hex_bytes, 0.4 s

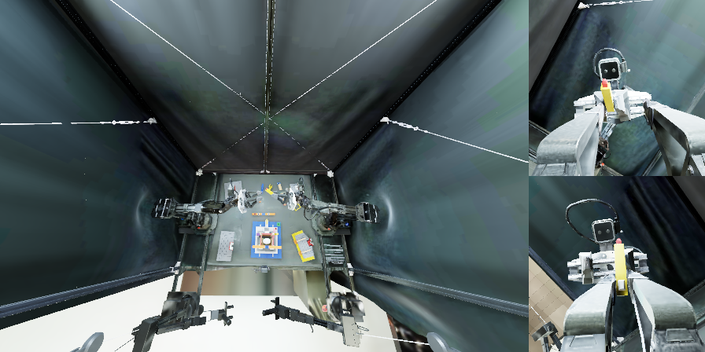R 58 759 254, -94 -29 19, -3 61 79, 9. L -11 743 242, 92 -30 25, 4 -56 -83, 38. Camera 1234, 1 90 43, 100 -1 0

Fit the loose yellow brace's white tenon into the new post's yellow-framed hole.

7F48048058068077FFFFF8147FC8017FD8077D6670
